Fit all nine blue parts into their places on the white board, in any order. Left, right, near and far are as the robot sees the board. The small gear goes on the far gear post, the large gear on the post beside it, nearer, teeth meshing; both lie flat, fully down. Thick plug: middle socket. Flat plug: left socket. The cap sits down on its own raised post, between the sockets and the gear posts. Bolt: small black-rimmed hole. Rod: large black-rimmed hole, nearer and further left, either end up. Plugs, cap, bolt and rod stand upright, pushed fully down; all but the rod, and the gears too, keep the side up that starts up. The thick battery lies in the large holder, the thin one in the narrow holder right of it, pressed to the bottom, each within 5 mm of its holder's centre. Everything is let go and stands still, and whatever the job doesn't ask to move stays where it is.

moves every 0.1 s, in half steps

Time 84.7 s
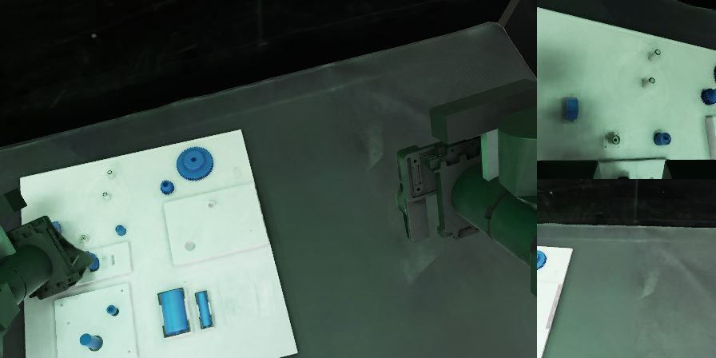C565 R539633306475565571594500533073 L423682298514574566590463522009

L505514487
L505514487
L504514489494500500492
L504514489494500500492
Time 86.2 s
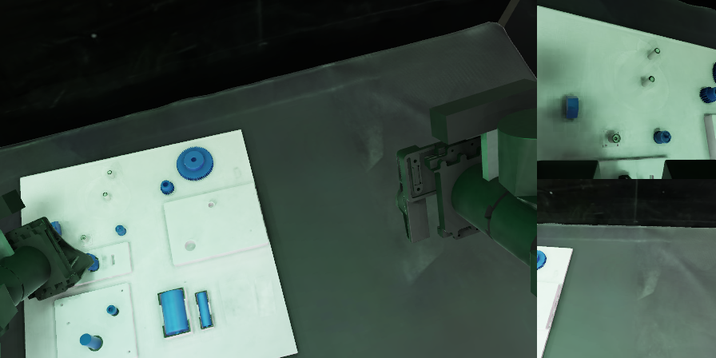C565 R539633306475565571594500533073 L423682298515573566590462521009

L492512503494496528492
L493514502496494539492
L494514500500492545492
L493516497503492544492
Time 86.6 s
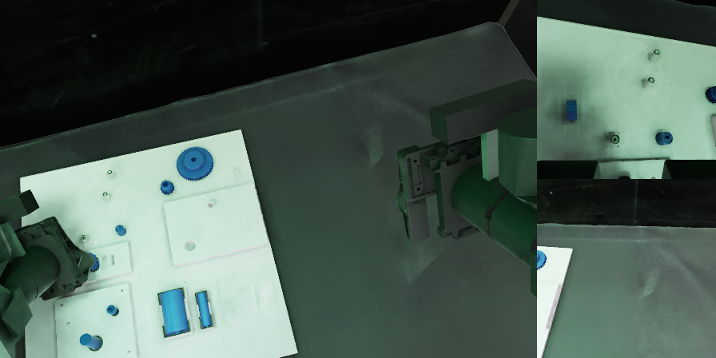C565 R539633306475565571594500533073 L424682298505573568594474521009

L495518496502492539492
L496518494504492536492
L497520492504492534492
L499520491504492534492
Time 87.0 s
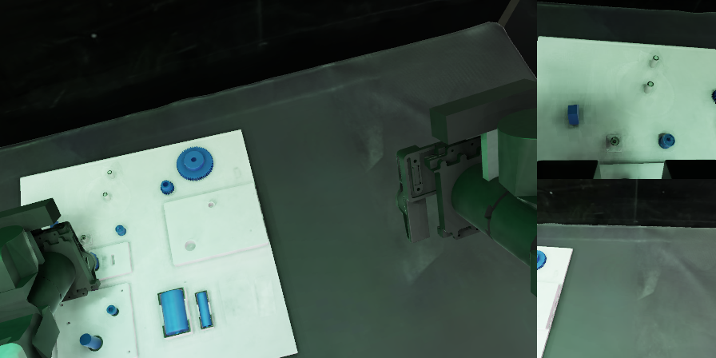C565 R539633306475565571594500533073 L424682298492568573597488522009

L499520491503492531492
L500520489503494531492
L498520489500496522492
L498520489495496513492
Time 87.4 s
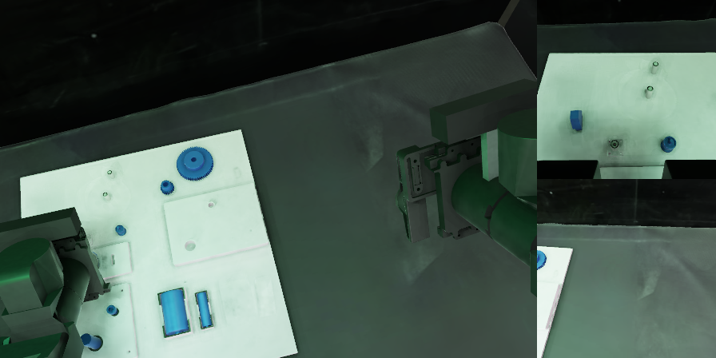C565 R539633306475565571594500533073 L424682298482562577597499523009

L498520489493496508492
L498520489492496505492
L498520489492498503492
L498520489492498503492
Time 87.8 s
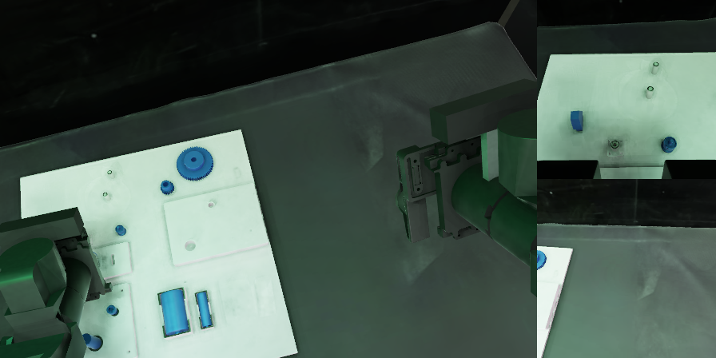C565 R539633306475565571594500533073 L424682298481562577597501523009

L498520489492498503492
L498520489492498503492
L498520489493498502492
L498520489493498502492
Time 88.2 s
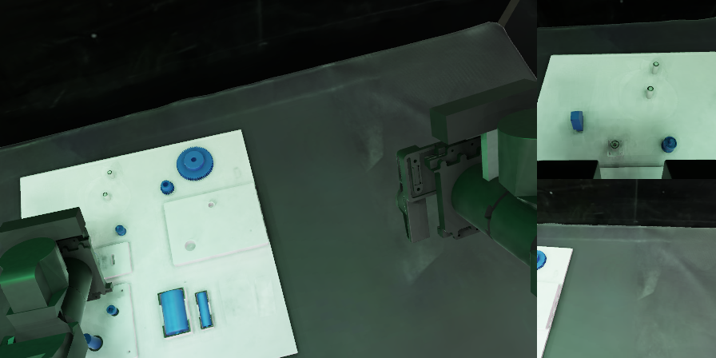C565 R539633306475565571594500533073 L425682298480561576597502524009

L498520489493498502492
L498512493496498500492
L500504496496498499492
L499498497499498497492
L500494500
L499490497498498493492
L499486497496498488492
L501484498493500480492
L501482498492500476492
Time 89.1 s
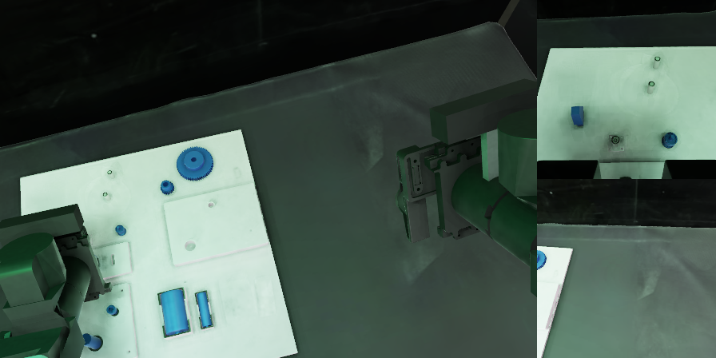C565 R539633306475565571594500533073 L424682297482566573597500524009

L499482502492502469492
L502482507493502467492
L501484513493504467492
L500484517494504470492
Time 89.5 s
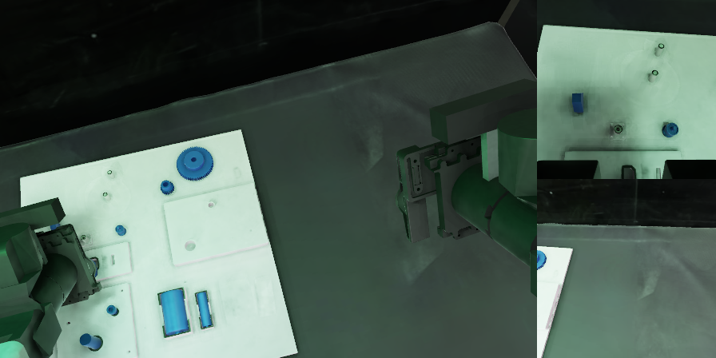C565 R539633306475565571594500533073 L424682295492574567596489524009

L500486517497502473492
L500488517500502478492
L503488516502502484492
L503488516502500488492
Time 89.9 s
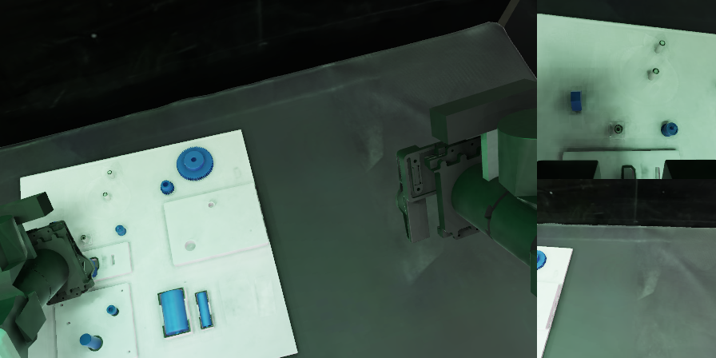C565 R539633306475565571594500533073 L424682295498577564596483524009

L503488516504500491492
L503488516505500493492
L503488516505500493492
L501488513505500493492
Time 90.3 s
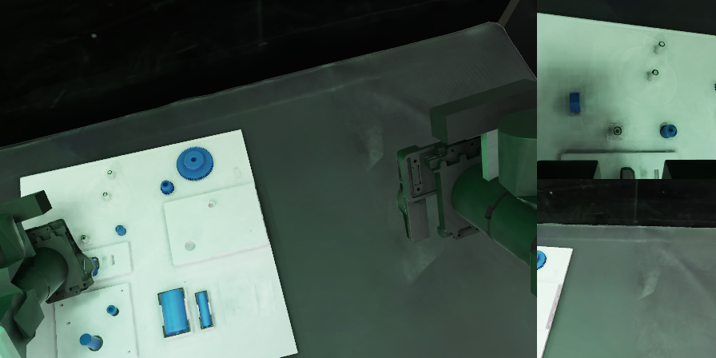C565 R539633306475565571594500533073 L424682296500577564595481524009

L502488511504500495492
L501486509
L502486507
L500486506
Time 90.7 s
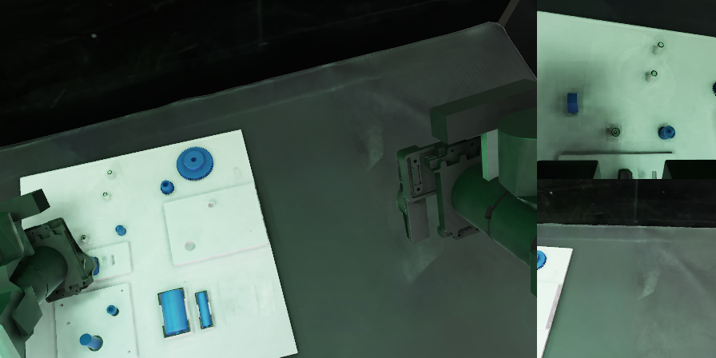C565 R539633306475565571594500533073 L424682296501577564595479524009

L500488506
L500488506
L498496506
L499504504
L499504504
L497510501
L496516499
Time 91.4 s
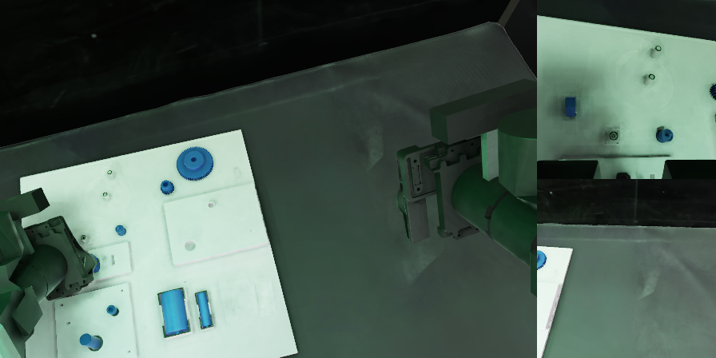C565 R539633306475565571594500533073 L424682297502576565595478523009

L493516497
L491516495
L491516495
L489516496
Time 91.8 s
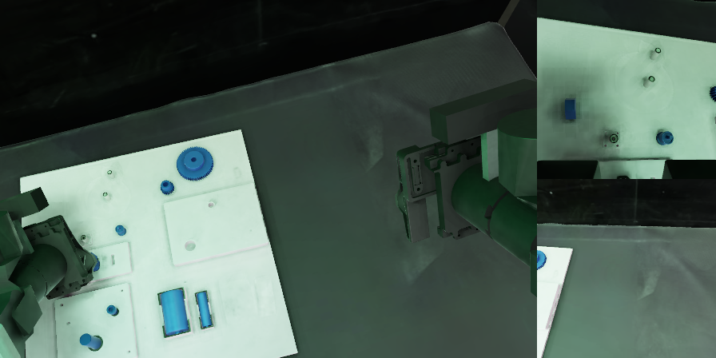C565 R539633306475565571594500533073 L424682298502575566595477523009

L486516497
L485516499
L485516501
L487516501
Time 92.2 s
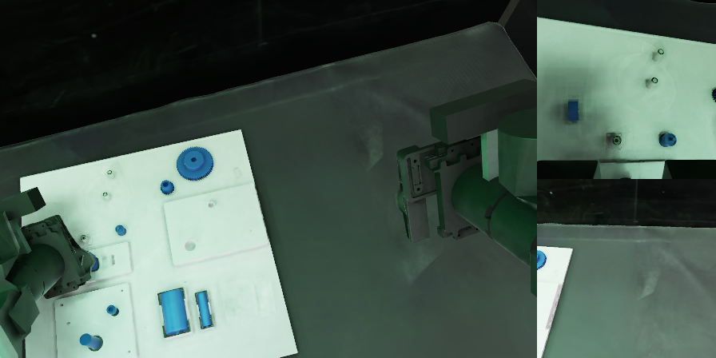C565 R539633306475565571594500533073 L423682298502575566594477523009

L489516500
L492516499
L493516497
L493512497
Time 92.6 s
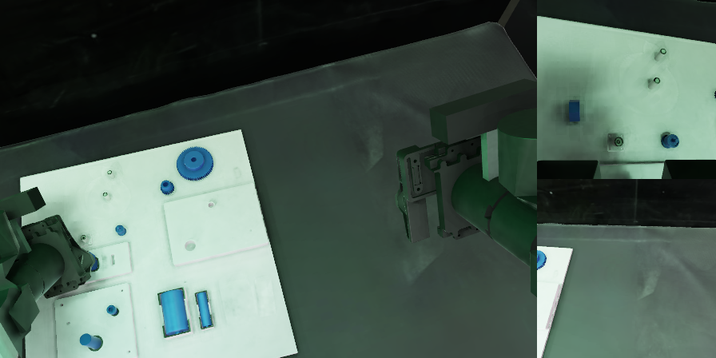C565 R539633306475565571594500533073 L423683298502575566594476523009

L493512497
L493512497
L493512497
L493512497
L494512498
L494512498
L494512498501498509492
L495512496503498514492
L498512495504498518492
L495512492504496523492
L496512488505494527492
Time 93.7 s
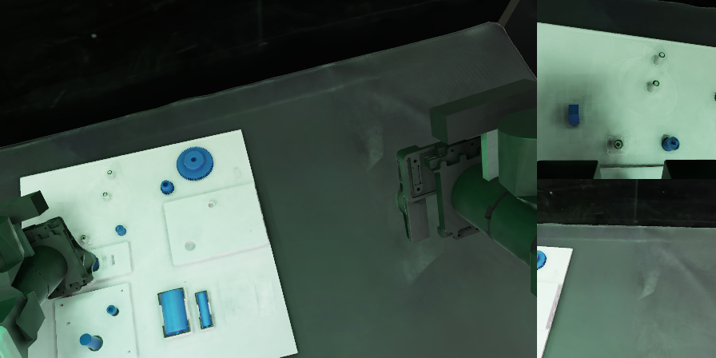C565 R539633306475565571594500533073 L423683299499572569595479523009

L499510487506494530492
L499510485504496529492
L500510483504496529492
L501510481503496527492
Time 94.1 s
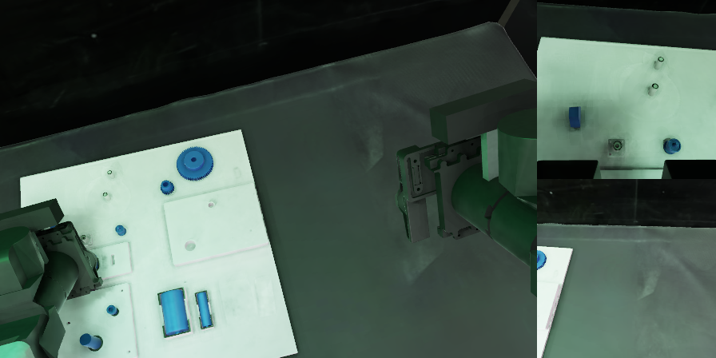C565 R539633306475565571594500533073 L423684299490567574597489524009

L501510479501496526492
L501510479500498523492
L501510479499498521492
L501508479497498514492
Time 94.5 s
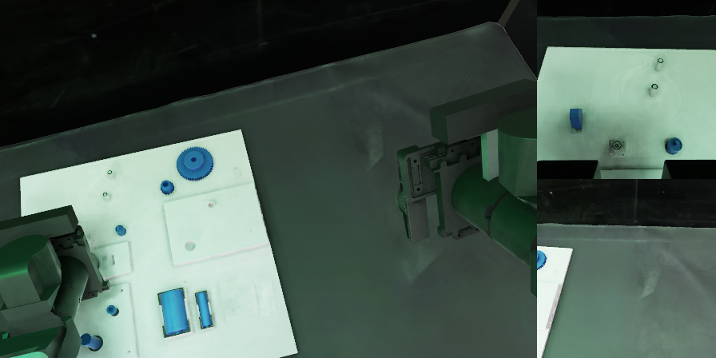C565 R539633306475565571594500533073 L424684299483563576597497524009

L501508479496498509492
L501508479495498507492
L501506479495498507492
L501506479496498505492
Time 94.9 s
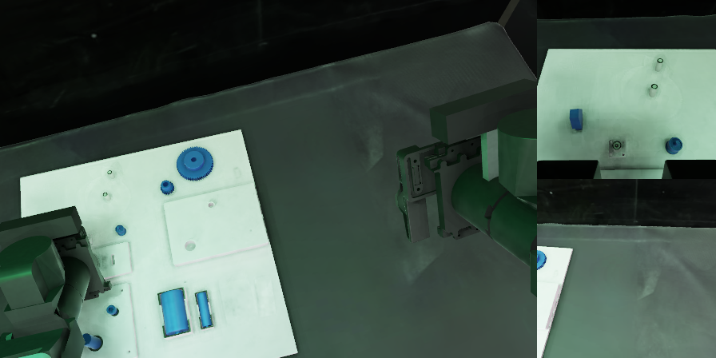C565 R539633306475565571594500533073 L424684299482563576597499524009

L501508479496498505492
L501506481495498502492
L501506481493498502492
L502506484493500502492
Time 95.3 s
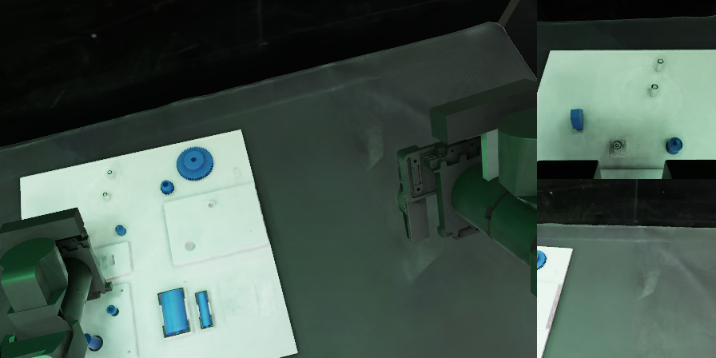C565 R539633306475565571594500533073 L424684299481562576597500524009

L502506484
L501504485
L501504485
L501504485
L500506487
L501510492
L501514492
L501518492
L501518492
L501518492
L501520492
L501518492
L501518492
L501518492
L501518492
L501518492
L501518492
L501518492
L500522496
L501524498
L500526500
L499528502
L499528504
L500530504
L499530504
L499530504
L499530504
L499530504
L499530504
L499528504
L499530504
L499530504
L499514502498500499507
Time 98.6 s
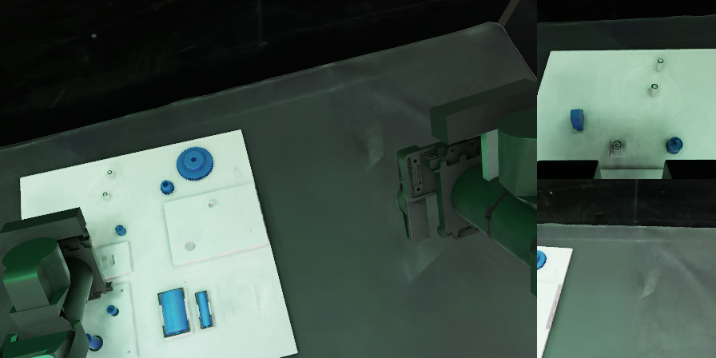C565 R539633306475565571594500533073 L424684299480562576597502524009

L500498500500500500500
L500498500500500500515
L500498500500500500515
L499498502502500501509
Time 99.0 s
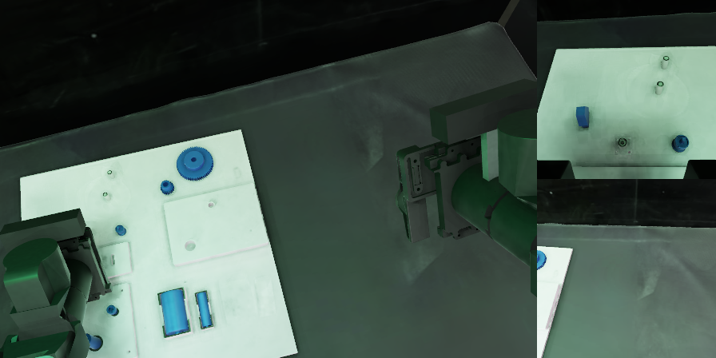C565 R539633306475565571594500533073 L423685298478562575597504526025

L506496507
L506496507
L506496507
L504496506
L502496505
L502490505
L502482505
L502474505
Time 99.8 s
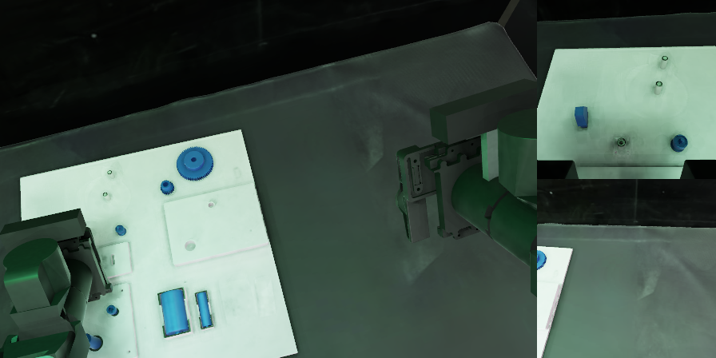C565 R539633306475565571594500533073 L423685298478563575597503525023

L502464505
L498442510495500496500
L496420518491500495500
L482394536486498492500
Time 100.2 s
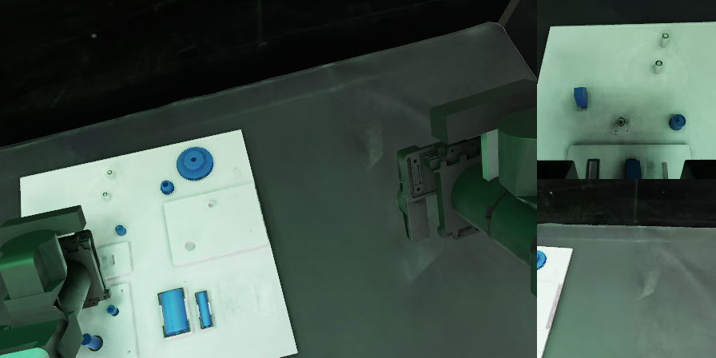C565 R539633306475565571594500533073 L424683293481575564597504524023

L473374554486496491500
L455380575488494491500
L438418575482492491500
L436482557478492490500
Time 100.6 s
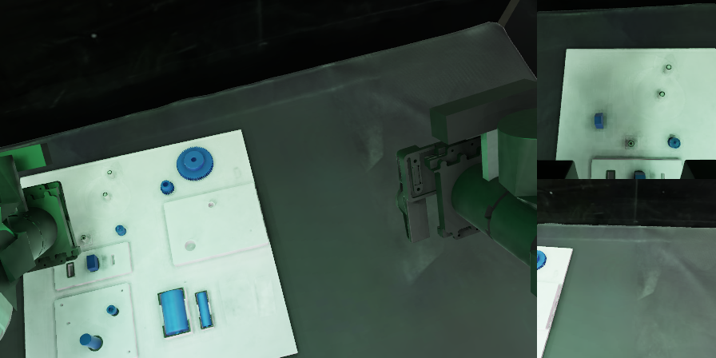C565 R539633306475565571594500533073 L419667300484585551596502526023

L444514547482494491500
L454522538486496492500
L463512535491500495500
L470498534
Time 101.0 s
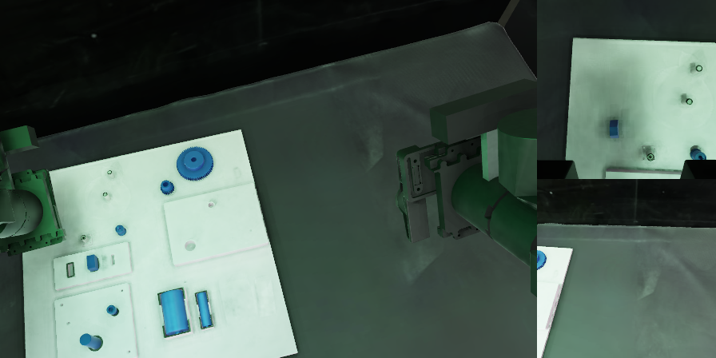C565 R539633306475565571594500533073 L414672303487591539596501529023

L477498528
L480500520504500501500
L480506520
L480512520
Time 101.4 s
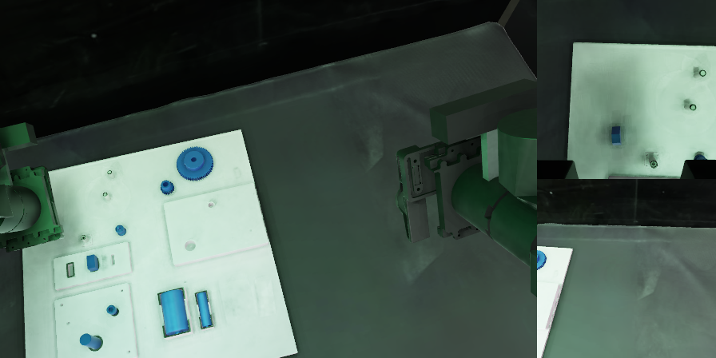C565 R539633306475565571594500533073 L412673304488592538596501528023

L478512518
L477512517502498501500
L478510518
L480506518
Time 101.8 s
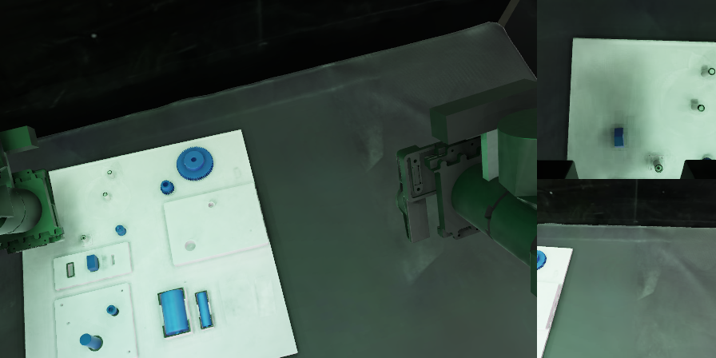C565 R539633306475565571594500533073 L412676304488592536596501528023

L483498517
L483492517506498500500
L483492517506498500500
L483492517506498500500
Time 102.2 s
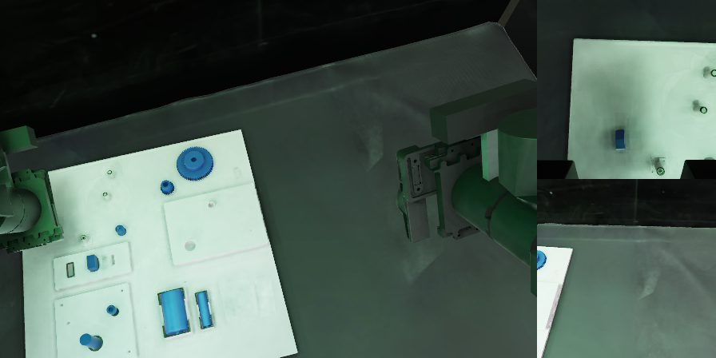C565 R539633306475565571594500533073 L411676305488592537596501529023

L486494514
L493498508
L498502506
L501502503
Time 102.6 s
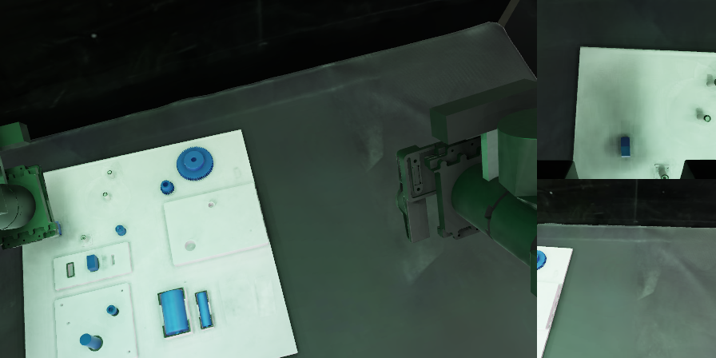C565 R539633306475565571594500533073 L409676306488592538596501529023

hold
hold
hold
L494512511502496501500
L489522517502492501500
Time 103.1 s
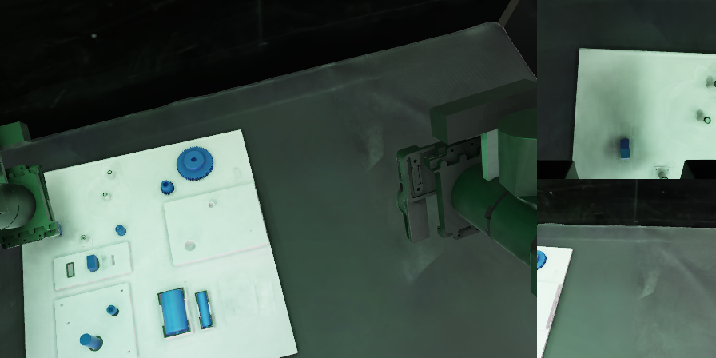C565 R539633306475565571594500533073 L409676307488591539596500529023

L489526517500490500500
L491528514498490499500
L489520513499492502500
L489514513501492503500
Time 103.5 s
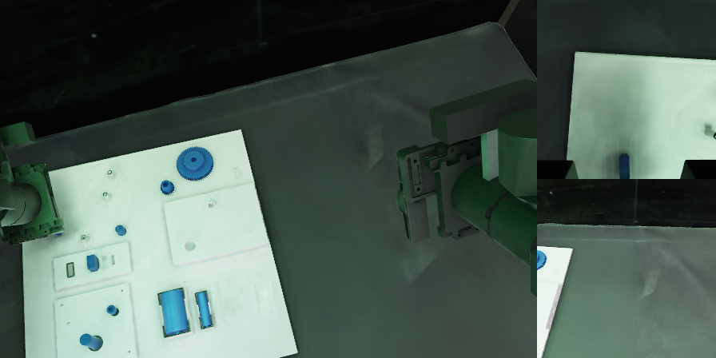C565 R539633306475565571594500533073 L409681309488592538595500531023

L489510511501494503500
L489510511501494503500
L489512511501494503500
L489514511499494502500
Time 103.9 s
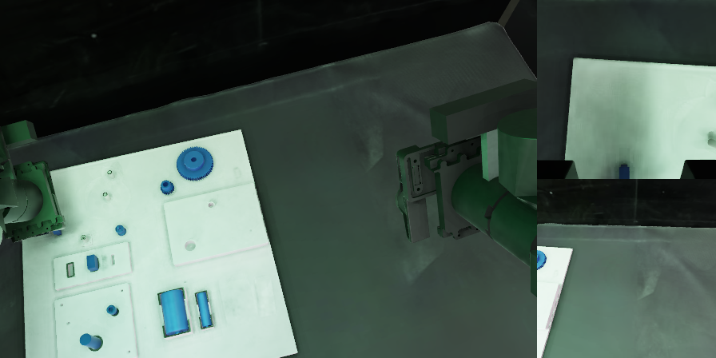C565 R539633306475565571594500533073 L408683311488591539595500531023

L492510505499494502500
L493506502499494502500
L493502497499494502500
L493502497499494502500
L493502497499494502500
L493502497499494502500
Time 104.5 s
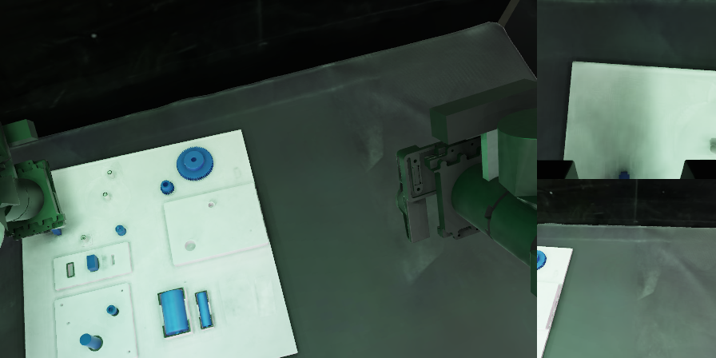C565 R539633306475565571594500533073 L408684312488591539595499532023

L494502498
L496502499
L497502497
hold
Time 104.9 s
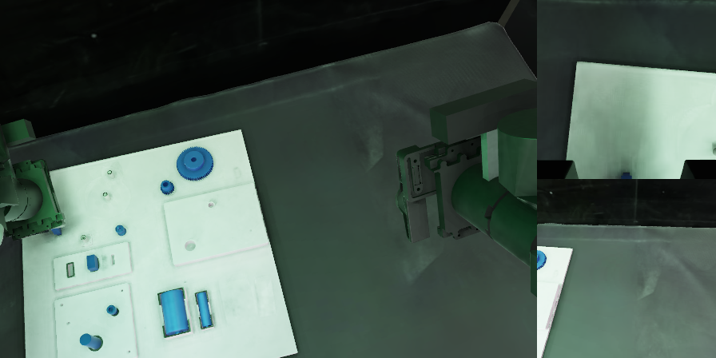C565 R539633306475565571594500533073 L407683312487591539594500533023

hold
L501502496
L501502496
L501502496
L503502497
L503502497
L501502496
hold
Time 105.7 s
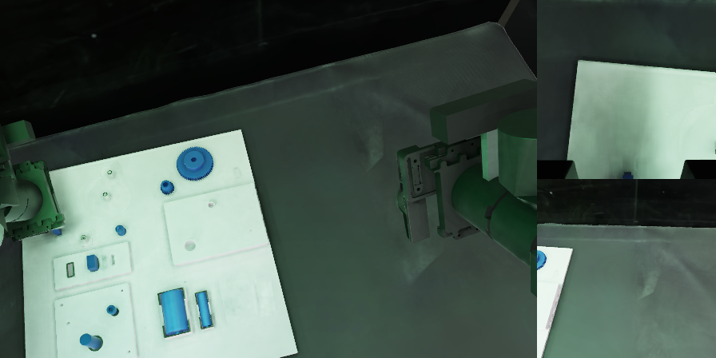C565 R539633306475565571594500533073 L407684312486591538594500533023

hold
hold
hold
hold
L502498501500500500477
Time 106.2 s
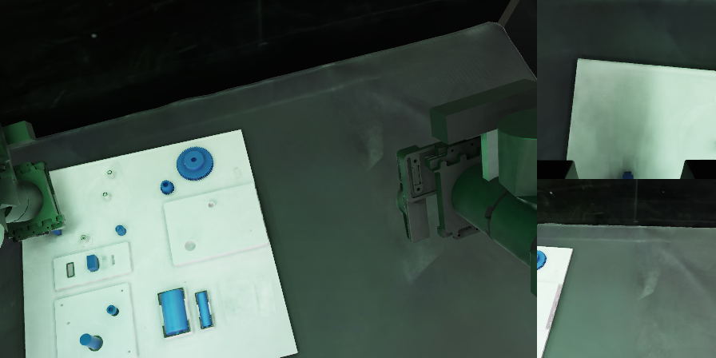C565 R539633306475565571594500533073 L407684312486591538594500533016

L500496500500500500477
L500498500500500500491
L501498503500500500494
L501498503500502500494
L501496503500500500494
L501488503
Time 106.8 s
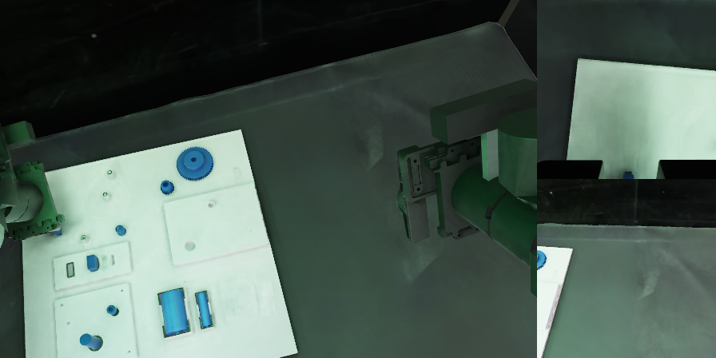C565 R539633306475565571594500533073 L407684311487592538594500534006

L499478502
L501472503503502499494
L502466505505502498494
L507464494503504493494
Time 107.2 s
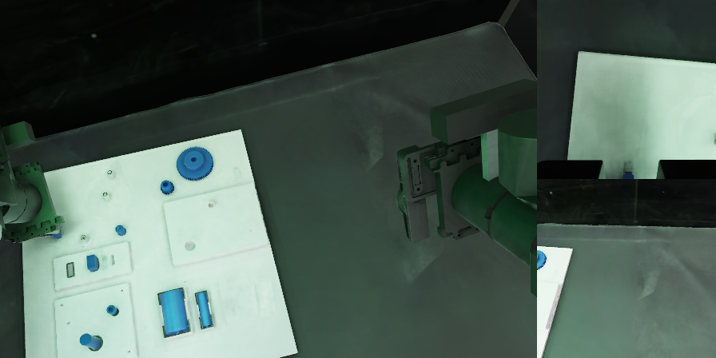C565 R539633306475565571594500533073 L408683309488593535594500534006

L510456491506506489494
L513448488508508484494
L520442482509510482494
L524440477510512478494
